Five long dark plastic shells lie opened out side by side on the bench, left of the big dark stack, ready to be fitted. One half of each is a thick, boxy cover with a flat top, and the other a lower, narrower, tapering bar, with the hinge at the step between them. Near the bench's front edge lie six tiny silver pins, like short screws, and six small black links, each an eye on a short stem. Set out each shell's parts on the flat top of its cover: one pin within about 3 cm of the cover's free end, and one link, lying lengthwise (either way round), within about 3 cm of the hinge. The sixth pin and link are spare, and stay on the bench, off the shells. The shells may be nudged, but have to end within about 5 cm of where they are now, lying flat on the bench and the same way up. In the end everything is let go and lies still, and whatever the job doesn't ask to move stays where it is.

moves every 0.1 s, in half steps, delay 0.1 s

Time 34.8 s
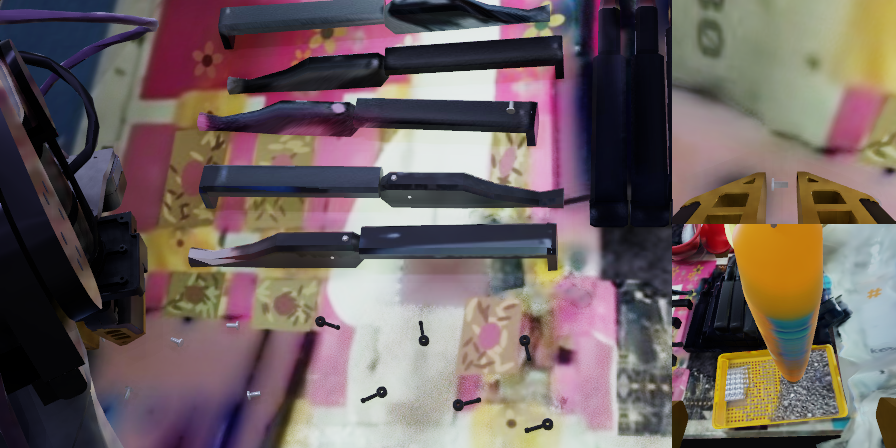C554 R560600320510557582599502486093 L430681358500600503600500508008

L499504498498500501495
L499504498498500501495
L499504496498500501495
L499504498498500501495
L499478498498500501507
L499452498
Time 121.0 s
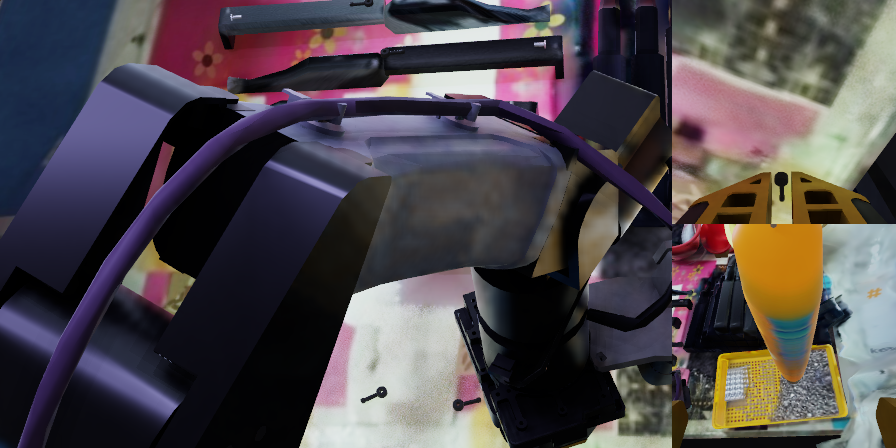C554 R560600320510557582599502486093 L498681334503600501524500403005

L495504497
L497478497499500502507
L497452497
L487440520499508502500
L479430552502512499500
L481436557503514497500
L472448562502516499500
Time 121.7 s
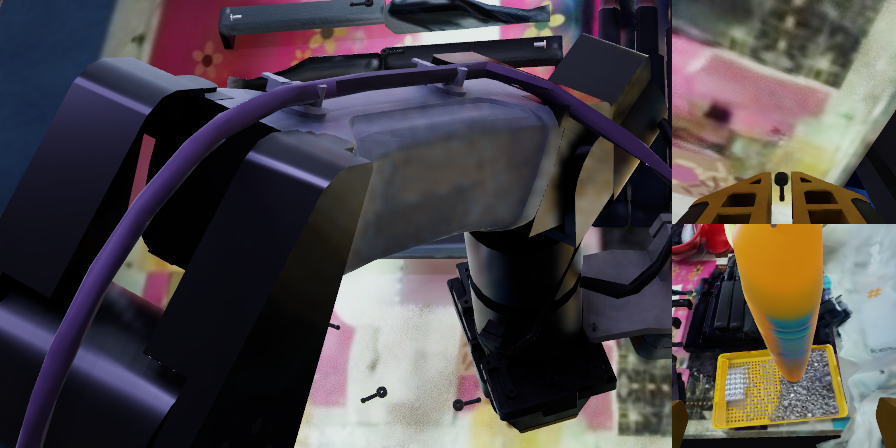C554 R560600320510557582599502486093 L496675339503600501521500402005

L468460561499520502500
L464466571497520503500
L473472551498516501500
L474472553498518501500
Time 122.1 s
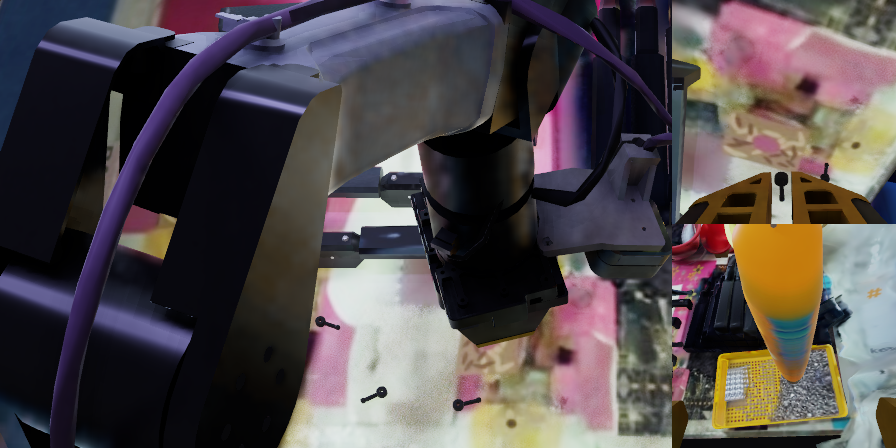C554 R560600320510557582599502486093 L491672349502600501516500401005

L470470556498518501500
L466470576498518501500
L472472556500514500500
L473474551498516501500
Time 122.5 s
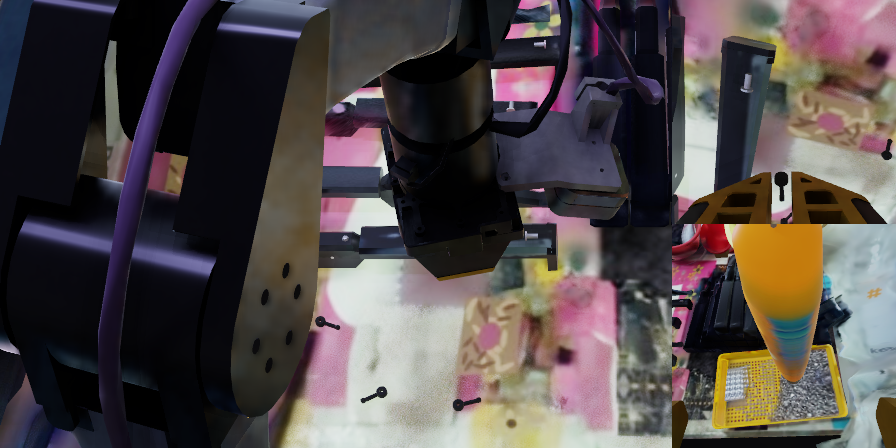C554 R560600320510557582599502486093 L487670360502600501510501400005

L471476552496518501500
L465474573498520501500
L470478554498514501500
L471478550498516499500
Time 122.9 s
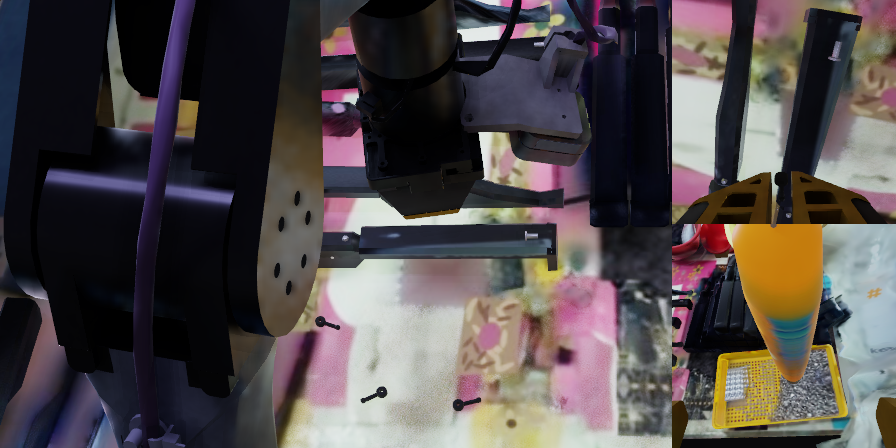C554 R560600320510557582599502486093 L481669372502600501502501400005

L471478552496518499500
L465480568496518499500
L471482550496512499500
L473486537496514499500
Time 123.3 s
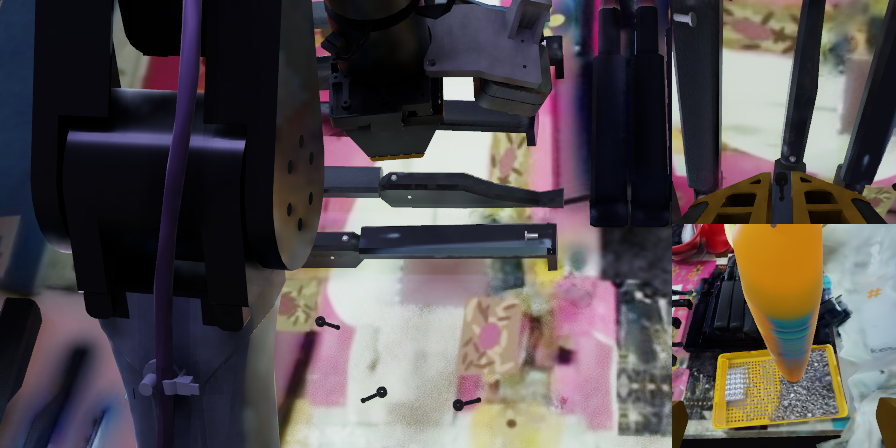C554 R560600320510557582599502486093 L478668382502600502496502400005

L479486527494514500500
L481486535496514499500
L478488533496512499500
L481488522496510499500
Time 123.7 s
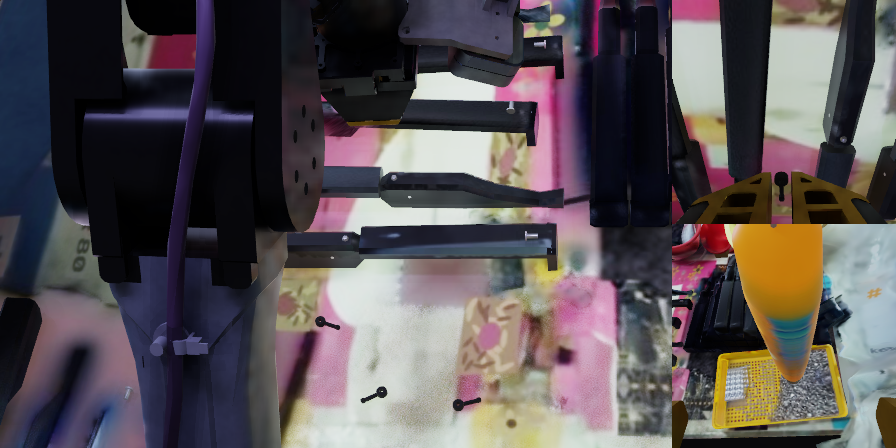C554 R560600320510557582599502486093 L474669390502600501490501401005

L485490513496510499500
L488490510496510499500
L488492510496510499500
L488494510496508499500
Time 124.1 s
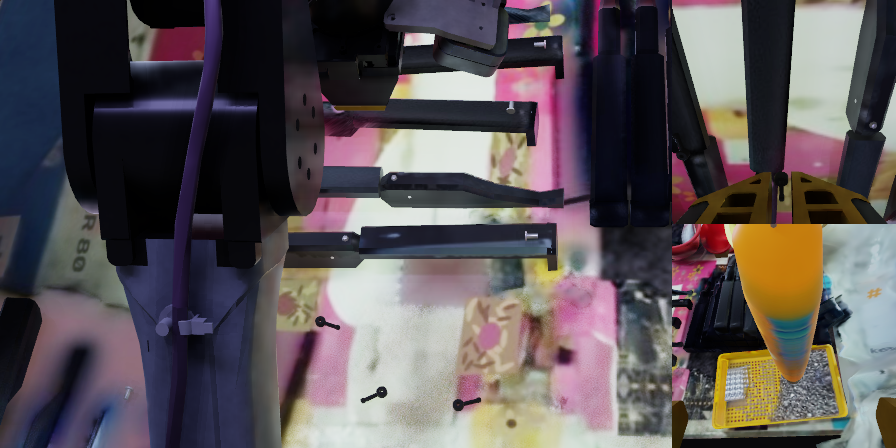C554 R560600320510557582599502486093 L473669393501600500485501401006

L486494508496508499500
L488494508496508499500
L489490505498506499500
L492488500
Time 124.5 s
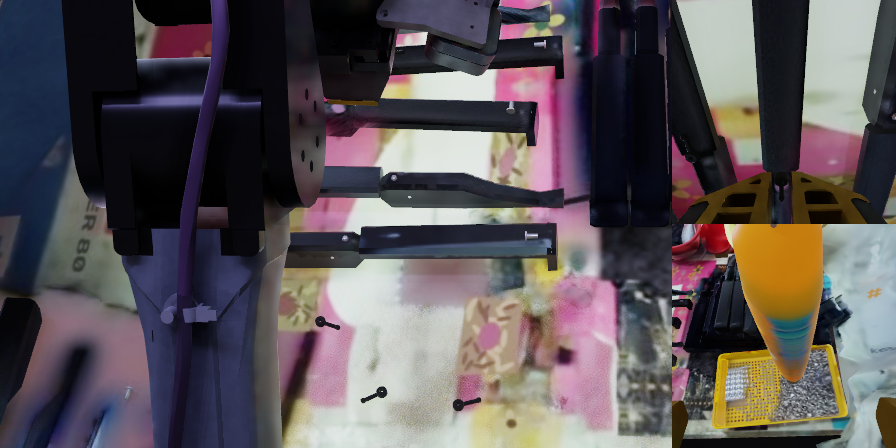C554 R560600320510557582599502486093 L472671395501600500481500402006

L495486495
L495486497
L495486495
L495486495
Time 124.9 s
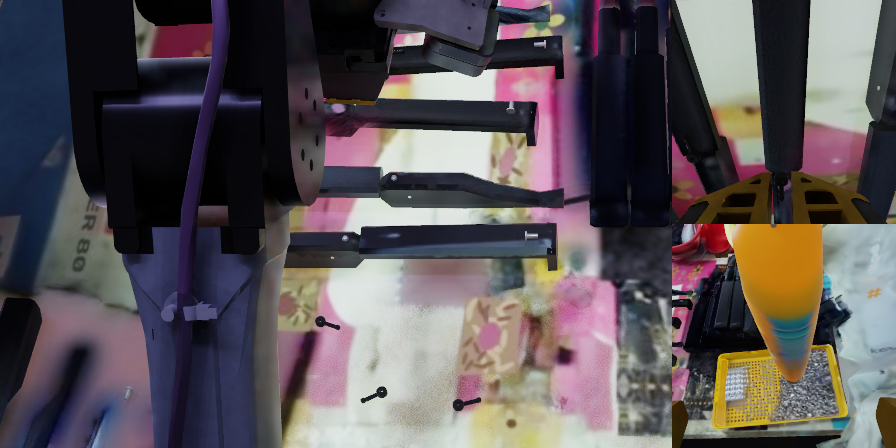C554 R560600320510557582599502486093 L471671395501600499480500402006

L495486497
L498488499
L502490499
L503496497
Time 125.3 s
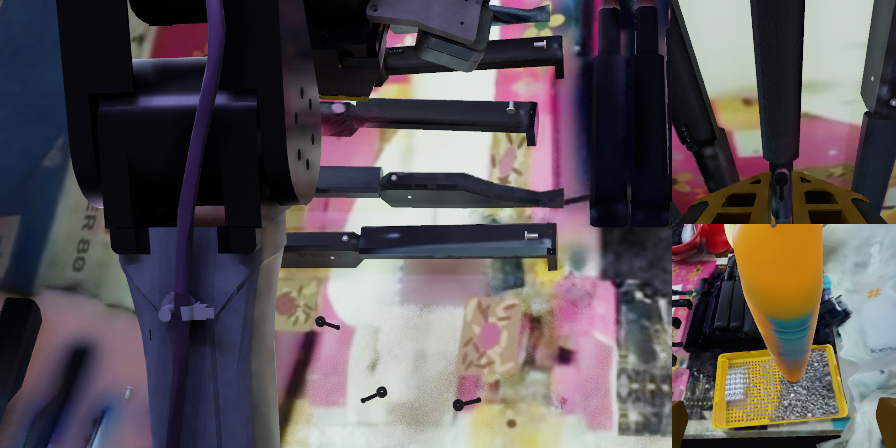C554 R560600320510557582599502486093 L470669395501600499480499402006

L504496499
L504496501
L502498501
L502498501
L502498501
L502498501
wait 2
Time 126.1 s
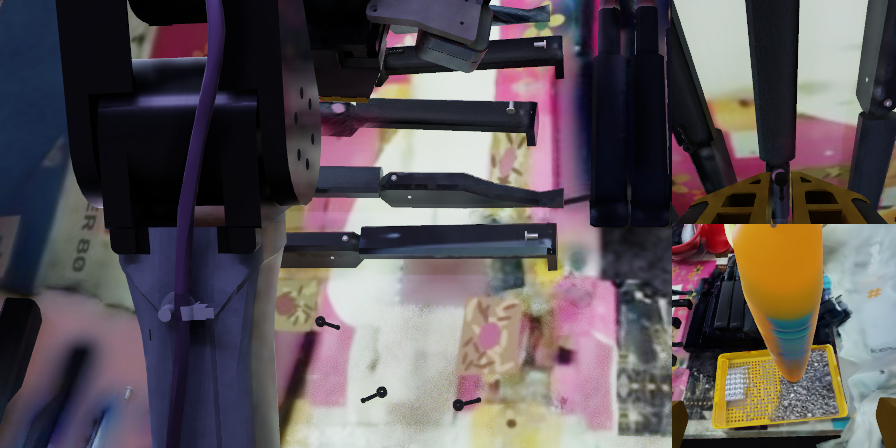C554 R560600320510557582599502486093 L471669395502600498480499402006

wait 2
L509504502
L518512499
L527518499
L529524498
L526530497
L520534498
L513528501
L507522502
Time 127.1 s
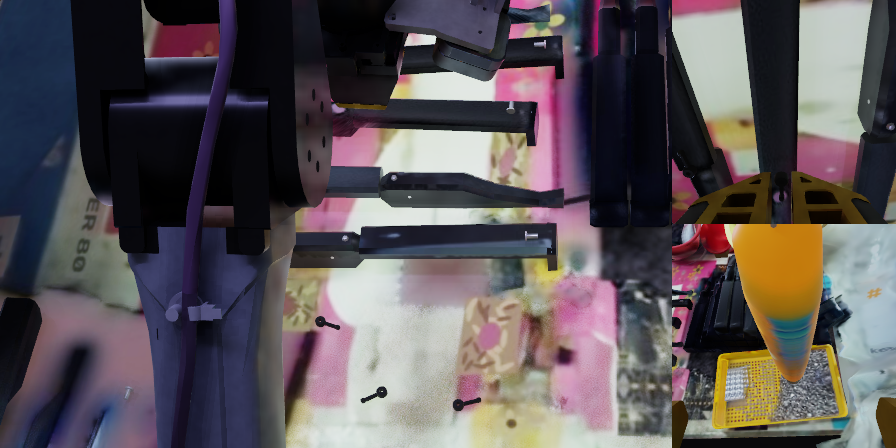C554 R560600320510557582599502486093 L473671394502600498479499402006

L506520500
L508520498
L507520496
L507520496
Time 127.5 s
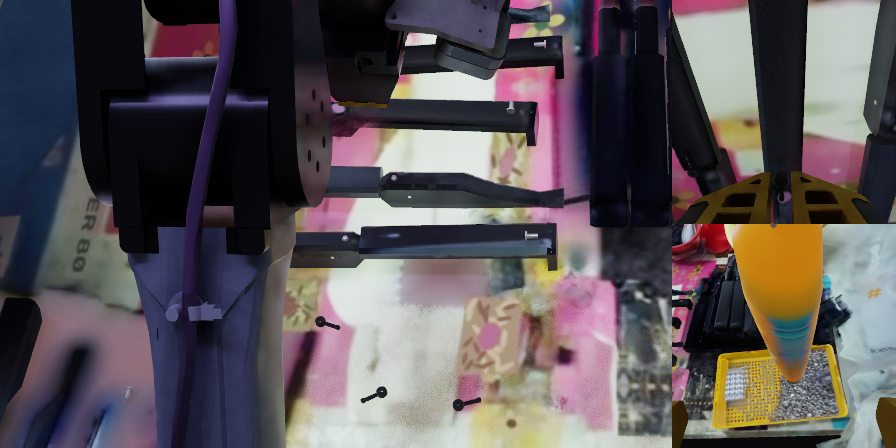C554 R560600320510557582599502486093 L473672395502600499480500402006

L508516498
L506510500
L504508501500498500514
L499508498498498501510
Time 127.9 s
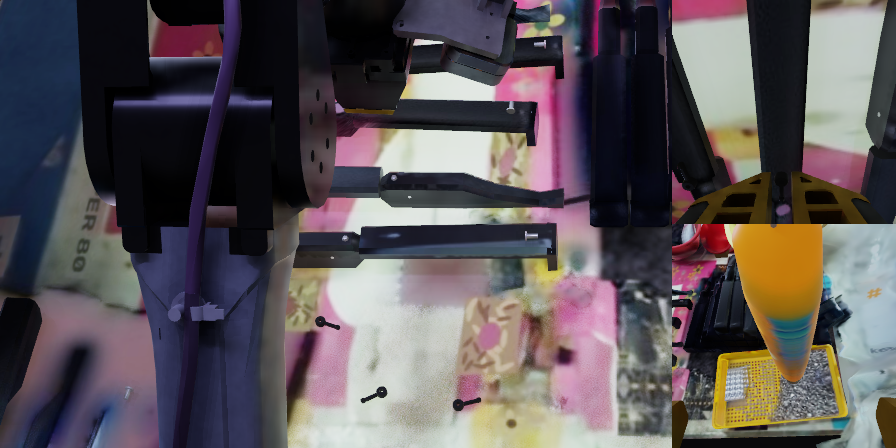C554 R560600320510557582599502486093 L474673394502600499481500402008

L498506499498498501505
L498504499
L498504499
L498504499
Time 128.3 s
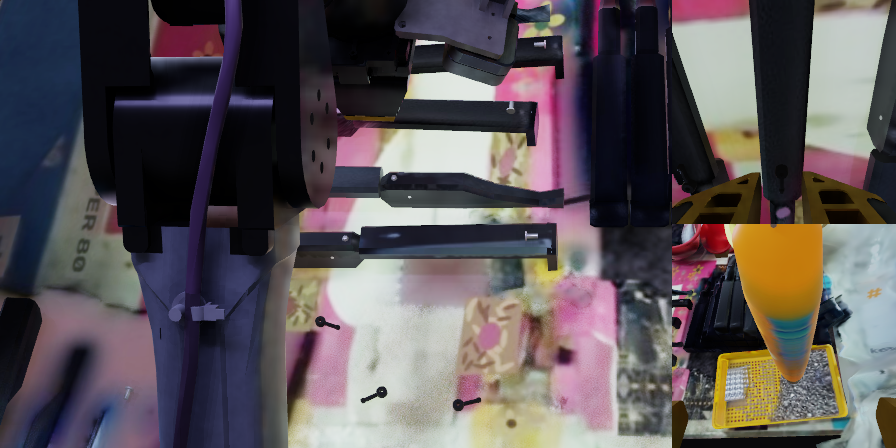C554 R560600320510557582599502486093 L474673394502600499482500402016

L499480498
L498456499
L498448521500496500500
L498448538502490499500
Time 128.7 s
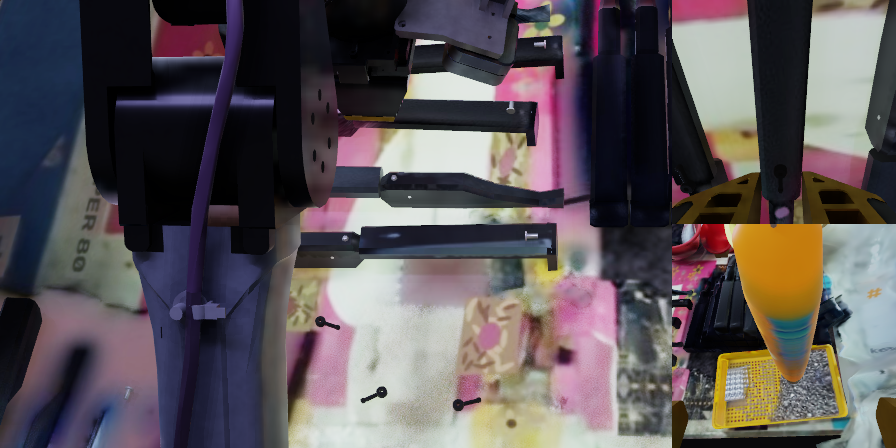C554 R560600320510557582599502486093 L475671396502600500482500402016

L497462540500488500500
L493482512494490502500
L492492502494490500500
L492492502498490499500
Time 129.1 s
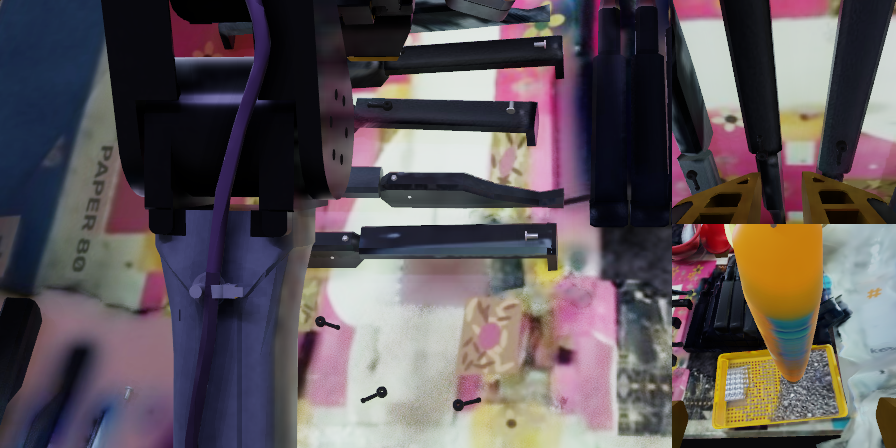C554 R560600320510557582599502486093 L476668403503600502486503401016

L494490514504488499500
L493488519506488498500
L493488519508490498500
L493492521504488499500
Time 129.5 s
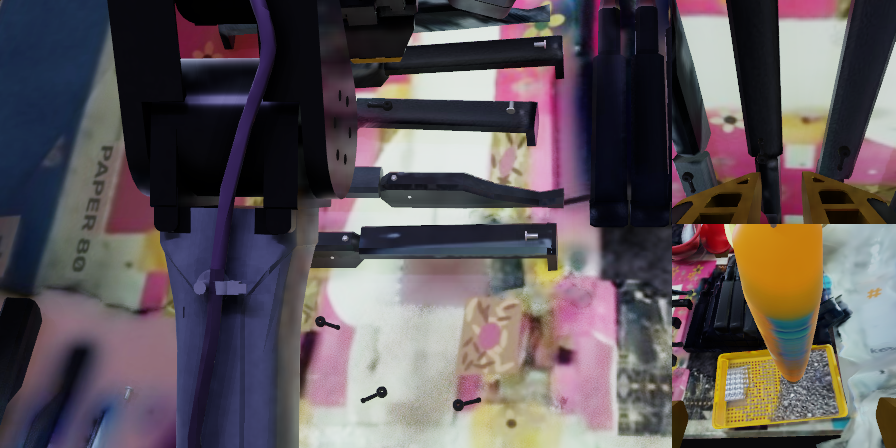C554 R560600320510557582599502486093 L476669404503600503490503401016

L491496521500486500500
L491500521498484501500
L488502503492488500500
L487496491492490500500
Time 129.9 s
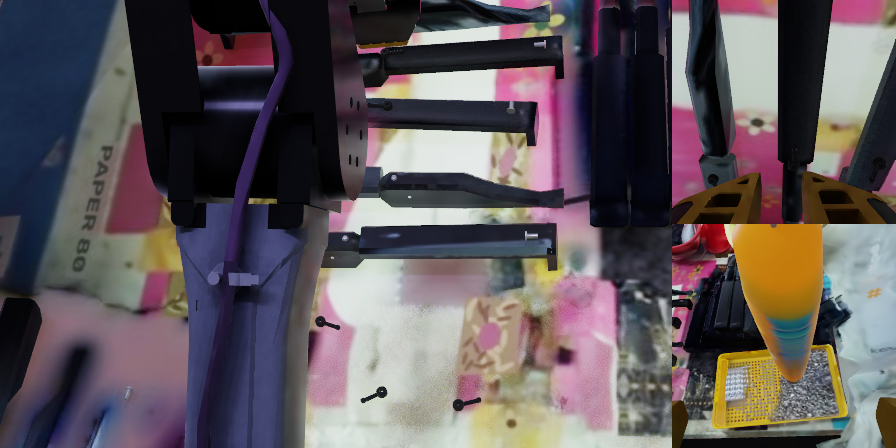C554 R560600320510557582599502486093 L477671409503600505495505400016

L486488487494494502500
L487484489496496501500
L488484493
L488484493
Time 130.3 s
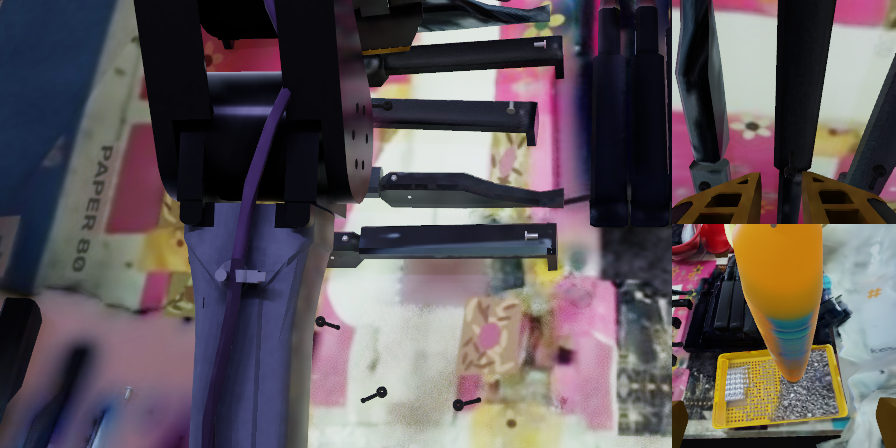C554 R560600320510557582599502486093 L477671407503600503497503400016

L489484497
L491488498
L496490501
L499494502
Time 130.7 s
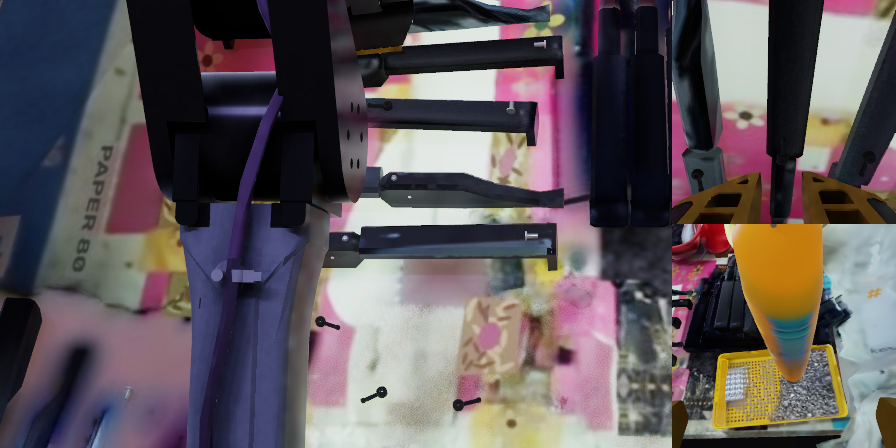C554 R560600320510557582599502486093 L475670407502600501498501400016

L501494502
L501496502
hold
hold
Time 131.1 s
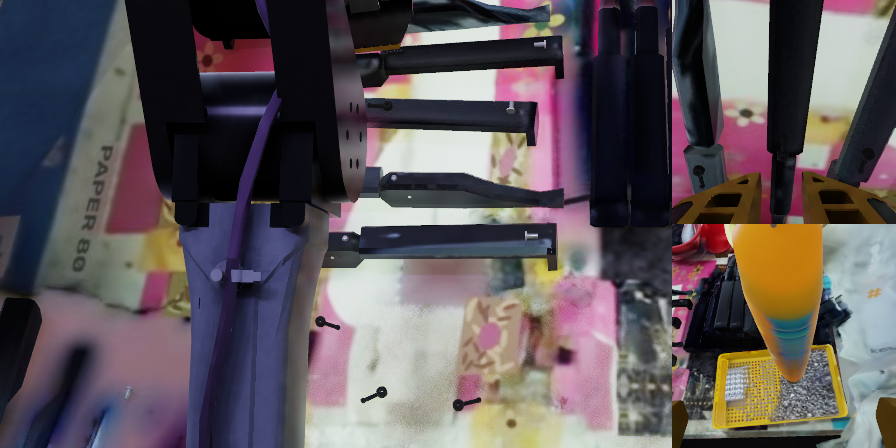C554 R560600320510557582599502486093 L475669407502600502498502400016

L500506500
L500512500
L500516500
L500510508506500498500
L502500514510500499500
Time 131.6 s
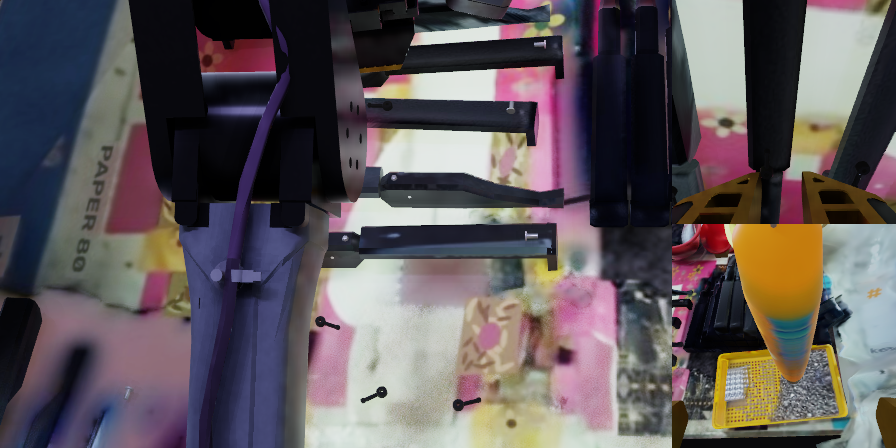C554 R560600320510557582599502486093 L475673405502600498498498400016

L502500514510500499500
L502506514510500499500
L502506514508500500500
L502506514508500500500
